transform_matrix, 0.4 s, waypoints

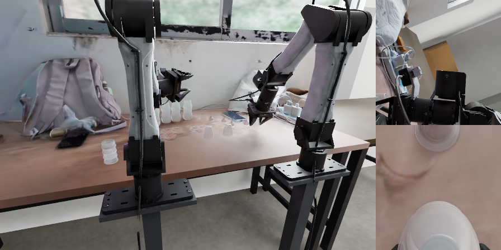R 332 -264 44, 42 -4 -90, -11 -99 0, 43. L 340 49 231, 40 -91 9, -34 -6 94, 61. Camera -369 230 324, 91 -23 -34, -24 -97 0
right matrix: 0.899 -0.109 0.424 0.332 -0.099 -0.994 -0.044 -0.264 0.427 -0.003 -0.904 0.044; gripper: 0.043
left matrix: 0.850 -0.342 0.402 0.340 0.406 -0.063 -0.912 0.049 0.337 0.938 0.086 0.231; gripper: 0.061

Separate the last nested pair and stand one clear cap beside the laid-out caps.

right matrix: 0.900 -0.102 0.425 0.332 -0.091 -0.995 -0.044 -0.262 0.427 0.001 -0.904 0.072; gripper: 0.032
left matrix: 0.854 -0.329 0.402 0.342 0.406 -0.062 -0.912 0.049 0.325 0.942 0.081 0.231; gripper: 0.062
